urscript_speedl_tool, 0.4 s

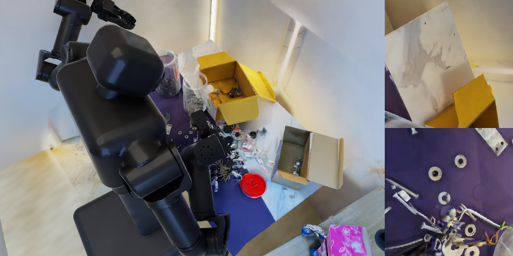R 16 1070 624, -25 86 44, 87 0 49, 14. L -267 850 1110, 81 59 -1, 1 -3 -100, 26. Camera 1097, -1 83 55, 100 1 0

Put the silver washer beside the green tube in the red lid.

speedl(in_tool([0.022, 0.001, -0.041, 0.00, 0.00, 0.00]), a=5) # right
rq_move(239) # right
speedl(in_tool([0.000, 0.000, 0.000, 0.00, 0.00, 0.00]), a=5) # left
rq_move(185) # left
